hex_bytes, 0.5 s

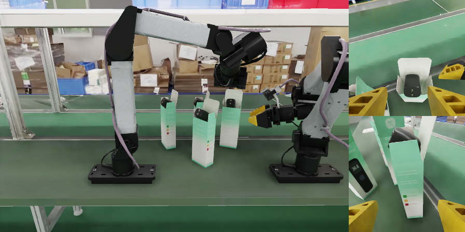R 288 286 762, -91 25 33, 37 9 93, 70. L 194 164 761, 24 53 81, 95 3 -30, 44. Camera 420, 0 35 94, 100 0 0

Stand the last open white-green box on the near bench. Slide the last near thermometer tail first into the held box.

7FB7FB8048137FD7FE4168048037F68008087FA891
